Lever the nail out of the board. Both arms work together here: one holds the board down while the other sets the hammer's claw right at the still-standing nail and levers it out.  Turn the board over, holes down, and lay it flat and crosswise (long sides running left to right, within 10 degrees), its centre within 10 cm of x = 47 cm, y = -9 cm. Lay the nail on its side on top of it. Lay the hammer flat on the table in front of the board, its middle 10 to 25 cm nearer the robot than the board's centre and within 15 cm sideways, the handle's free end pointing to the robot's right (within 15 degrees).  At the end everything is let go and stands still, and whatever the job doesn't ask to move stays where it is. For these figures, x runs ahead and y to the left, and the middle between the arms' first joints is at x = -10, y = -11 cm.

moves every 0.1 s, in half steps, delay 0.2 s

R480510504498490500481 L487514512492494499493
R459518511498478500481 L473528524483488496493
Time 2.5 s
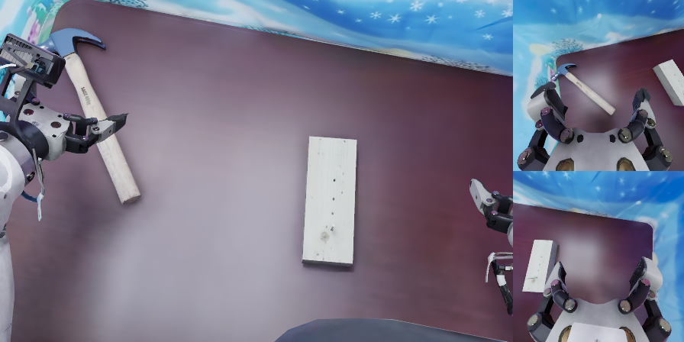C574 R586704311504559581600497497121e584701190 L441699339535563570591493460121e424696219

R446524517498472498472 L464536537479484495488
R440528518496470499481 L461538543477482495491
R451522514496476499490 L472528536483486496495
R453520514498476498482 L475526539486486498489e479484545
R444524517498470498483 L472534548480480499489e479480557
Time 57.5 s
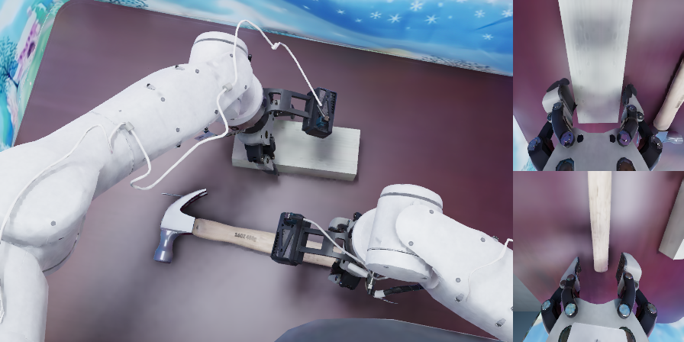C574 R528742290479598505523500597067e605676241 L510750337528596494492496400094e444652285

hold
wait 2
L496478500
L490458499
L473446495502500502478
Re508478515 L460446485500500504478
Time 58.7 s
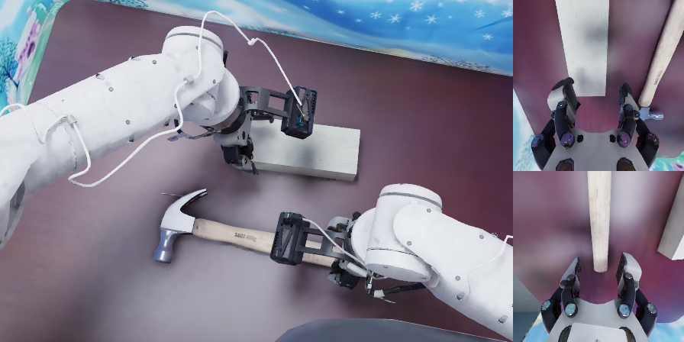C574 R528742290479598505522499597067e606673243 L500739333526596495494496400068e427644285

R500514500500500500492e502480516 L437506468497498494479
R504516503500500498495 L438510469497498494487
R500520504500500498494 L437516466498500496480
R499524504500498500494 L443516465500502496482
R498524498 L447516466498500496490
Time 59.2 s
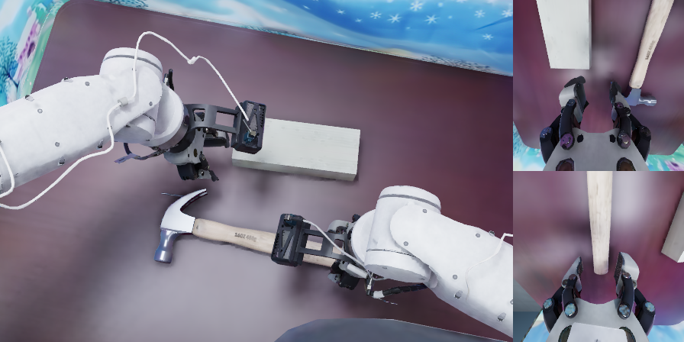C574 R529744290480598505523500597059e606672244 L483739326529595495497496400037e411641278

R500520498 L463512474
R498516498 L471510479500502498495
R498514498 L475508481500504500495
R498514498e499492508 L476510483
R498512498e499492508 L482506486
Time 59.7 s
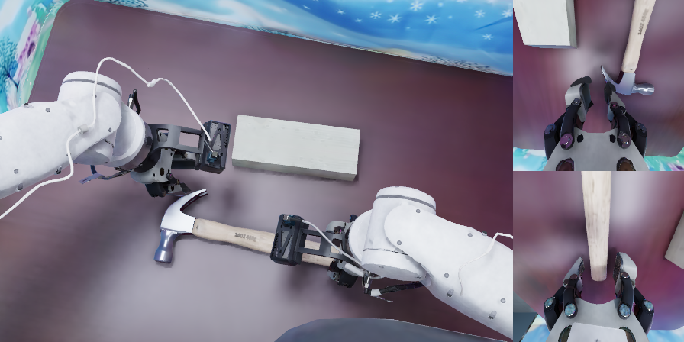C574 R528749291480598505522499598055e605673244 L473742320532595495496496400020e402641272

R502506502 L484506488
R500504502 L487506490500502500500
R500506502 L489506489
R500506502 L489504489e496488499
R498506500 L489504489e496488500
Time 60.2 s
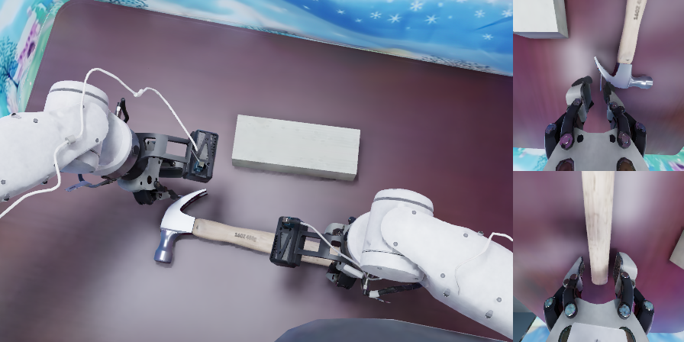C574 R528751291479598505522500598055e605672245 L469743317531595495495496400019e400641270

R498506498 L490502497502502500500
R498504498500498500460 L496500500
R500504498500498500460
R500502498500500500460
R500502498500500500467
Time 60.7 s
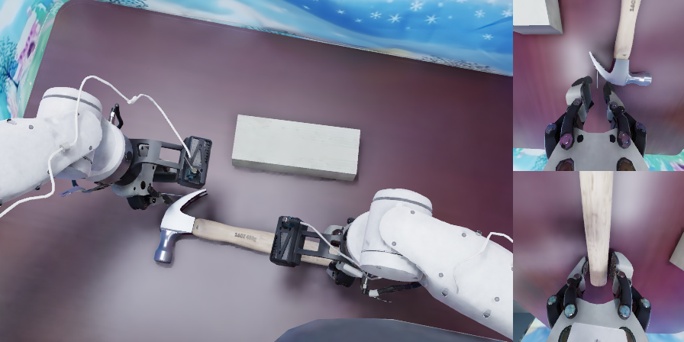C574 R528752291480598505521500598038e604672245 L467744315532595495494496400019e399639270

R500502498500500500467
R500502498500500500467
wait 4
L500506500498500500495
L498514502498502500495
L498524502
L498530502500504502500
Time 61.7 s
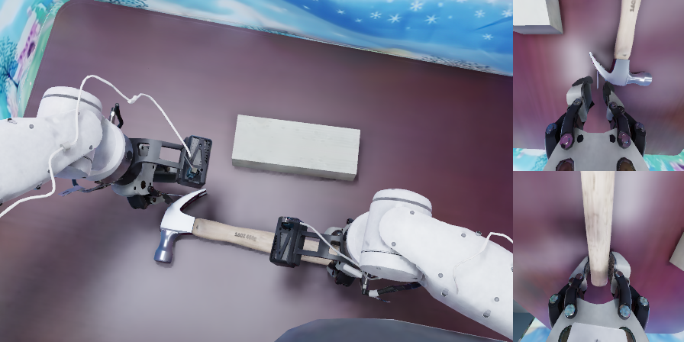C574 R528752291480598505521499598034e604672245 L467745316532595494493496400016e399640270

L500530500
L502528498
L502526498
L502524498
L500514498
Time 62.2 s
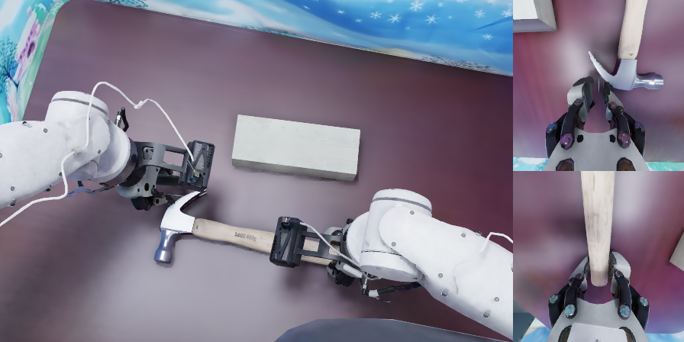C574 R528752291480598505521499598034e604672245 L467751316531595494491497400015e402643272

L498506498
L500504498500500500486
L500504498500500500486
L500502498500500500495
hold
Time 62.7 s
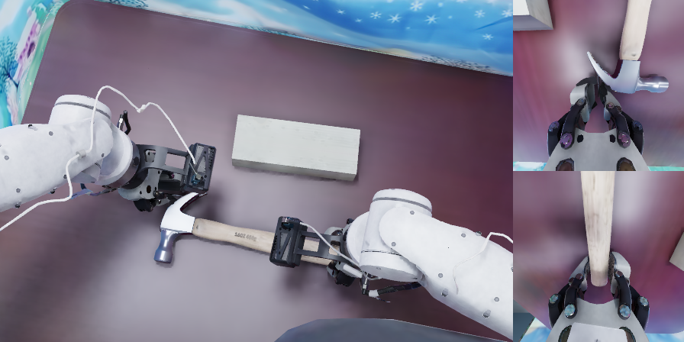C574 R528752291480598505521499598034e604672245 L468753316531595494492497400004e403644272

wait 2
L504502500
L506502501
L512500502
L519500506
L525498509e520496516
L530496512e522496517
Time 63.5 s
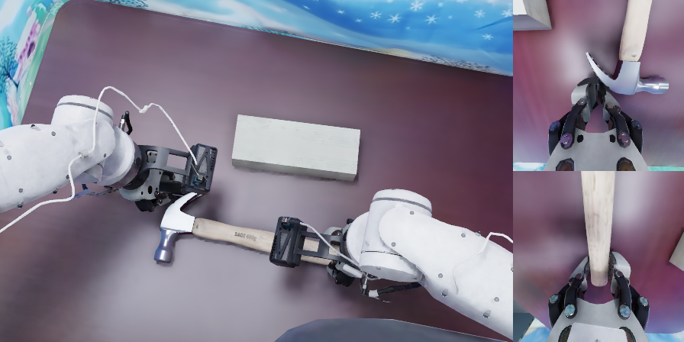C574 R528752291480598505521499598034e604672245 L468754316530595494492496400001e404644273

L532494518
L535494522
R496502497 L534482530
R498502496 L500500500500500500499
R498502496 L500500500500500500499
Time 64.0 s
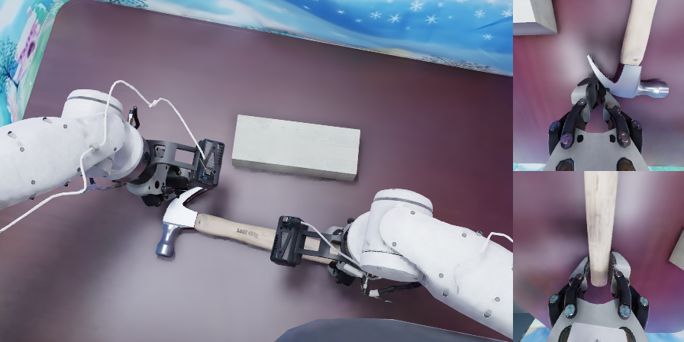C574 R529752291480598506522499598033e604672245 L470754318529595493492495400001e407644275

R497502494 L495500493
R498502496
R498502496
R498502496
R498502496 L502496502
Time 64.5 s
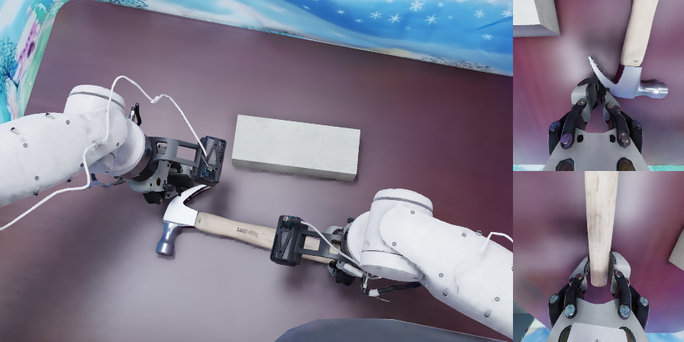C574 R529752292480598506522499598033e604672245 L470754319529595493492495400002e408644276

R498502496 L502494502
R498502496 L502496504
R500502496 L505496505
R500502496 L505496505
R500502496 L505496505
R500502496 L505496505
R500502496 L502496504
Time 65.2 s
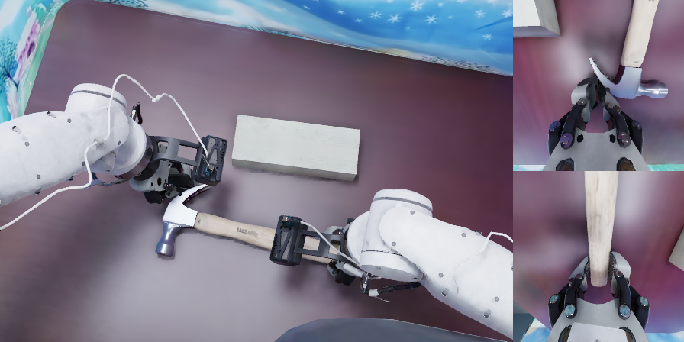C574 R528752292480598506522499598033e604672245 L471754319529595492491494401002e408644276

R500502496 L502496504
R500502496 L502496504
R500502496 L502496504
R500502496 L502496504
R500502496 L500496504
R500502496 L500498504
R500502496 L502498504
R500502496
R500502496
R500502496
R500502496
R500502496
R500502496
R500502496 L502500502
R500502496 L504502503
R500502496 L509502505
R500502496 L511502507
R500502496 L508502503
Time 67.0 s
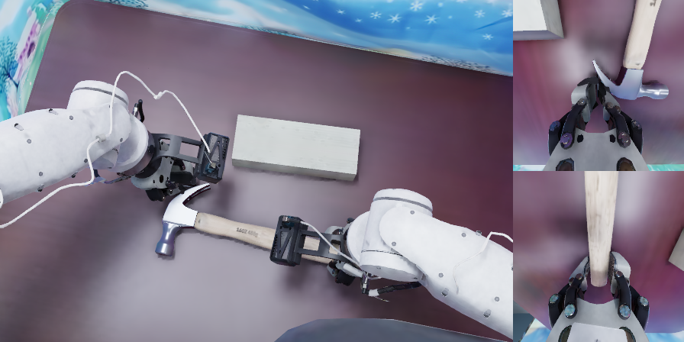C574 R528752292480598506522499598033e604672245 L472753320529595492491494401001e409644276

R500502496 L504504501
R500502496 L506504503
R500502496 L506504501
R500502496 L504504500e513492510
R500502496 L502504502e515492510
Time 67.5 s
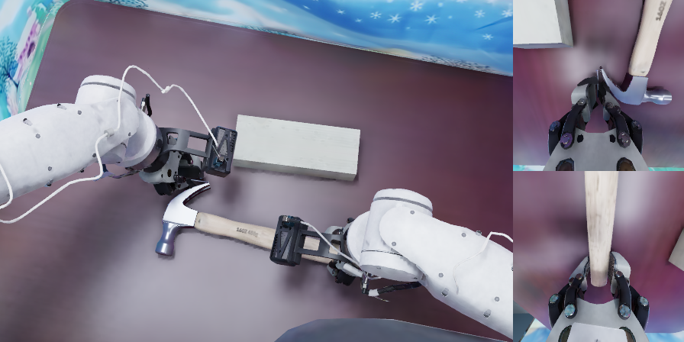C574 R528752292480598506522499598033e604672245 L475753322530595493492495400002e411645278

R500502496 L500506502
R500502496 L498504502
R500502496 L498500500
R500502496 L498498500
R500502496 L498498498
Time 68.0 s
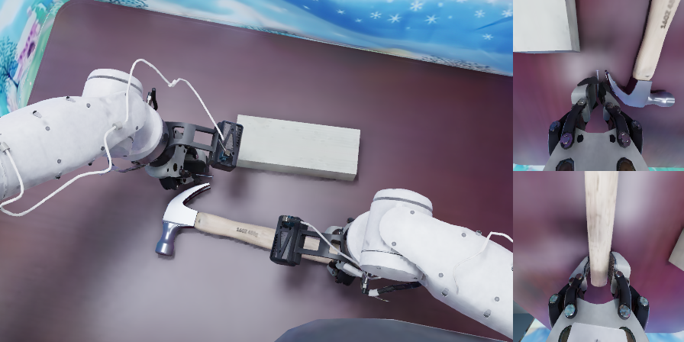C574 R528752292480598506522499598033e604672245 L477752325530595493492495400002e414644280

R500502496 L498496500
R500502496 L498496498
R500502496 L498500496
R500502496 L495506493e505492505
R500502496 L495506491e505492505
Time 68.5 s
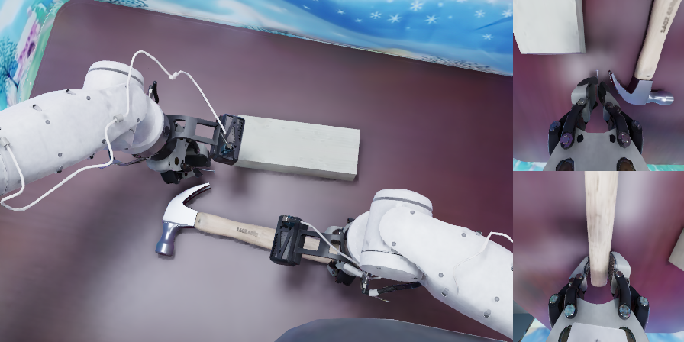C574 R528752292480598506522499598033e604672245 L477750326530595493492496400002e414643280

R500502496 L493506493
R500502496 L495506493
R500502496 L495506493
R500502496 L497504494
R500502496 L498504496
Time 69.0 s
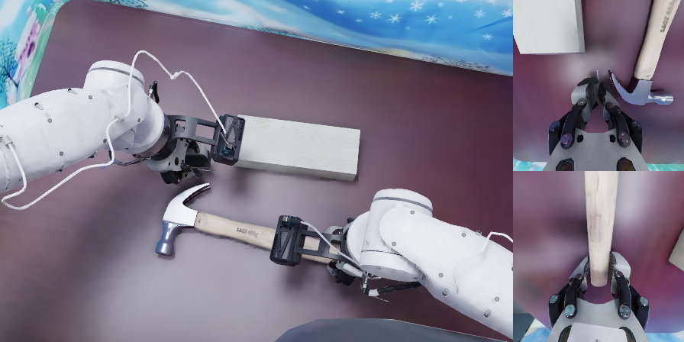C574 R528752292480598506522499598033e604672245 L477750326530595493492495400002e415642281

R500502496
R500502496
R500502496
R500502496
R500502496
R500500496498500500514 L504484503
R500498496498500500513 L511468505
R500498496500498500525 L530454510
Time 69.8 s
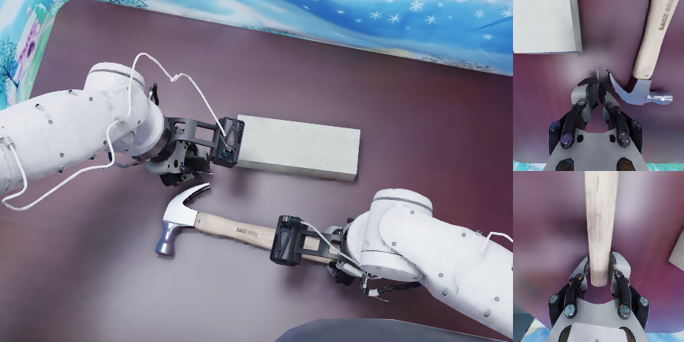C574 R528752292480598505522499598034e604672245 L477750325529595492491494401002e415641281

R500496502500500500517 L546448516
R500496502500500500509 L542458513
R502484504 L548474514502502502499
R503474506 L559484519503500506499
R503470508 L565484522503500506499
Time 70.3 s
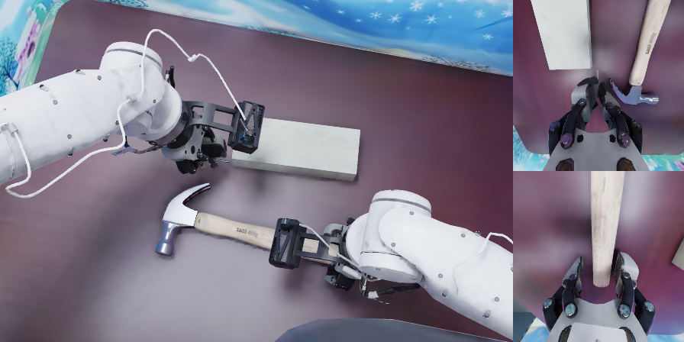C574 R528751290479598504521501598059e605672245 L485741328529595492492494401002e418637283

R503462510 L564490524503500506499
R503454508 L566496526503500508499
R501450510 L567500524503500510499
R503448510 L565506522503500510499
R503442510 L567508522503500510499
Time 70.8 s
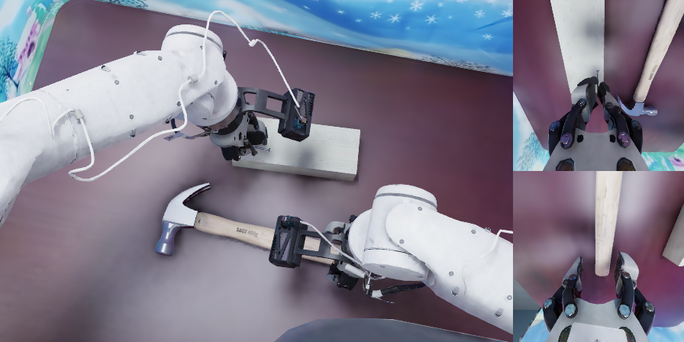C574 R528744290479598503521501598059e606669246 L501739333522597494492495400001e433638287

R503454510e512464515 L551506518503500506499
R501454510e512460517 L530516510
R505448507 L511530507500498502499
R503462508 L506528501
R503484510 L502520500
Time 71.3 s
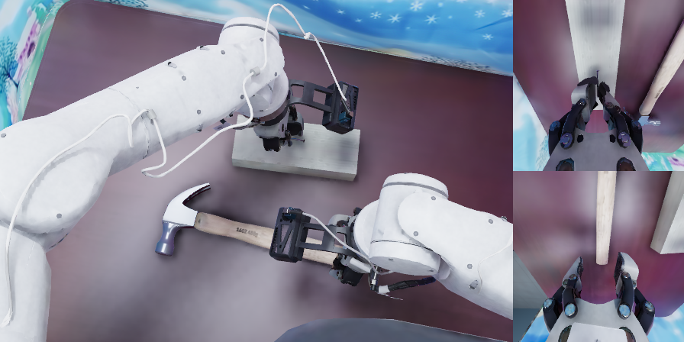C574 R528732290479598503521501598059e609663248 L514742337517598496492497400001e448642288

R505494505e503480508 L498510500
R503494506e503482508 L498506498
R505496507 L498502500500500502514
R503496506 L498502500500500502511
L498502500500500500508
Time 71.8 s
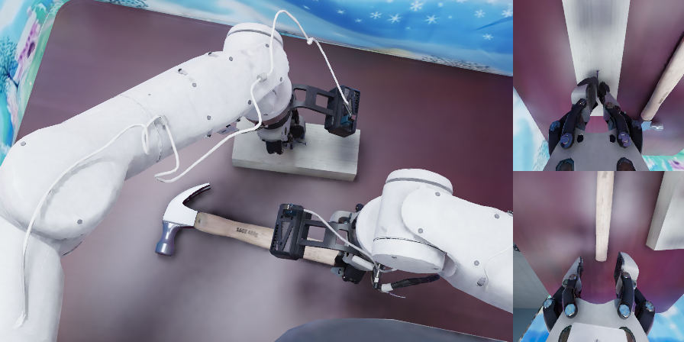C574 R528729290479598504521500598059e609660250 L514745337517598496492497400003e451645287

hold
hold
hold
L498498500500500500518
L500496500500500500518
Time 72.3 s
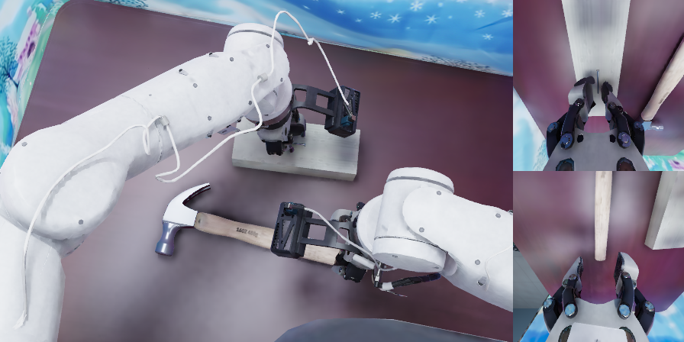C574 R528729291479598505521500598059e610660250 L514745337517598496492497400011e451644287

L502478500500500500512
Re501480508 L502460500
Re501476510 L502444504
R504500501 L504442503
L506446503
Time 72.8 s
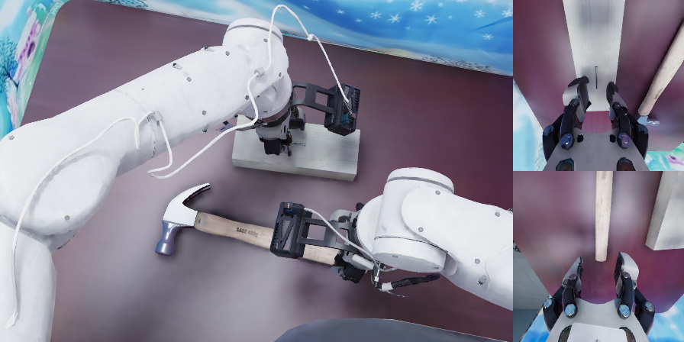C574 R528729291479598504521500598059e610658250 L514740336516599495492496400030e449642288

L504462503
L502468504
Re501478510 L502472502
Re499476510 L504474501
L504478501
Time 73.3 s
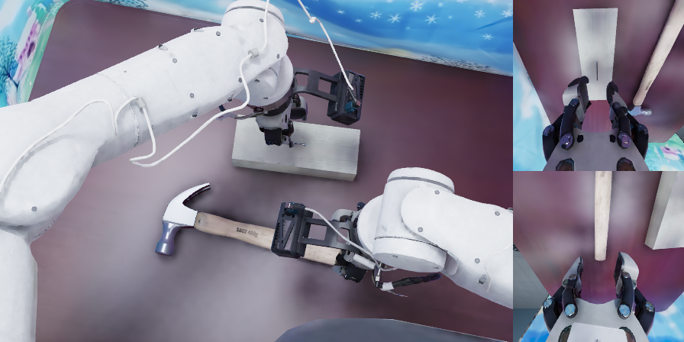C574 R528729291479598504521500598059e610657251 L514730337516599495492496400030e445636289

L504480501
L502482502
L502482502
L502482504
Re499484506 L504486503
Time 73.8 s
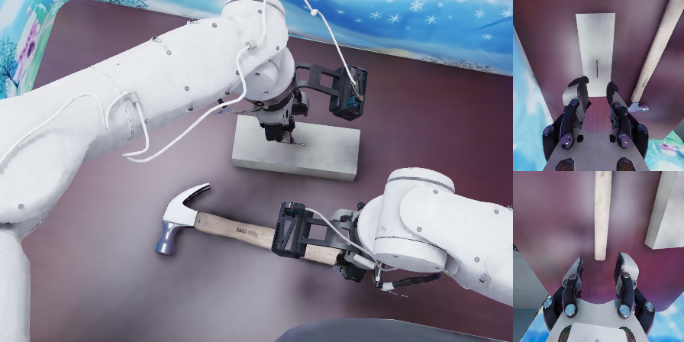C574 R528729291480598505521500598059e610654252 L514726337516599495492496400030e444633289

Re499486506 L504492501
L502494500
L502496500
L502496500
hold
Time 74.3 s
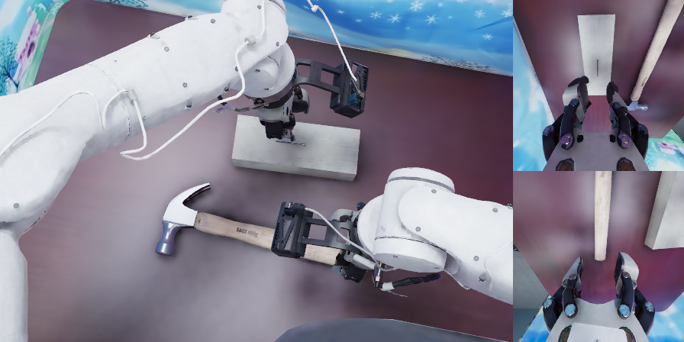C574 R528729291479598505521500598059e610653253 L514725337516599495492497400030e444632289

hold
hold
hold
hold
hold
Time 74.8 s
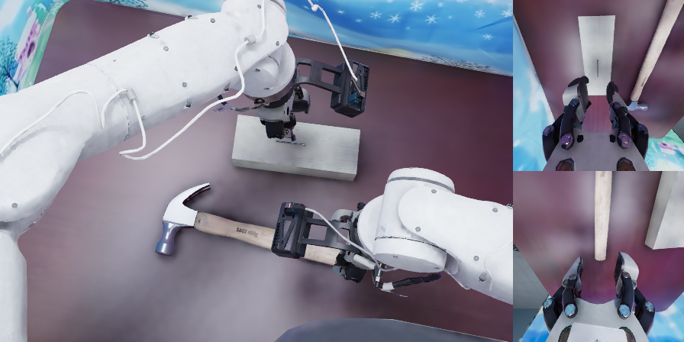C574 R528729291480598505521500598059e610653253 L514724337517599495492497400030e444632289

hold
hold
hold
hold
hold
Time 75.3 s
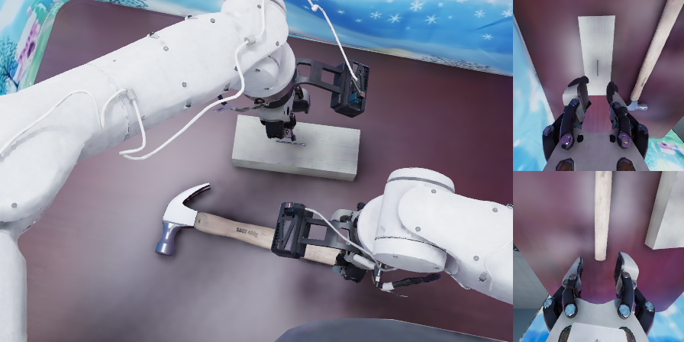C574 R528729291479598505521500598059e610652253 L514724337517599495492497400030e444632289

hold
hold
hold
hold
hold
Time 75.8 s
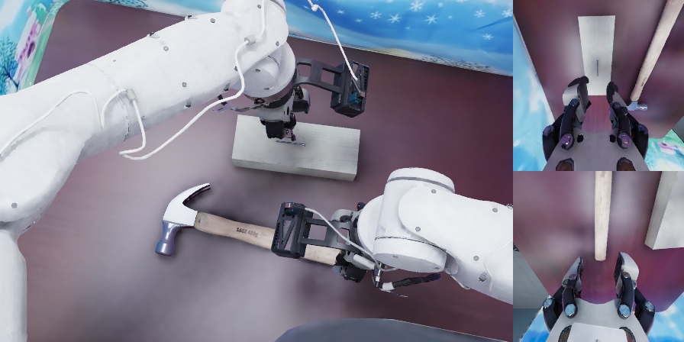C574 R528729291479598505521500598059e610652253 L514724337517599495492497400030e444632289

done
